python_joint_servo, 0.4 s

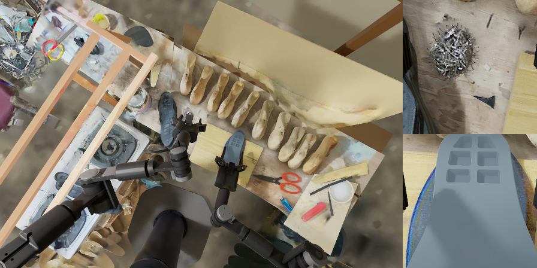R joints -51 74 9 -92 -14 73 84, 571 -160 54, 83 2 -56, 2 -100 0, 73. L joints -130 -107 150 -66 -4 90 -68, 636 63 137, 42 5 -91, 12 -99 0, 72. Camera 535 -17 1364, 4 1 -100, 33 -94 0
right.servo_j([-0.887, 1.297, 0.165, -1.603, -0.249, 1.273, 1.467])
right.gripper.move(0.073)
left.servo_j([-2.268, -1.866, 2.624, -1.146, -0.063, 1.577, -1.183])
left.gripper.move(0.072)

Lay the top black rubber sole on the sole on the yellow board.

right.servo_j([-0.756, 1.297, 0.062, -1.730, -0.148, 1.413, 1.532])
right.gripper.move(0.075)
left.gripper.move(0.075)
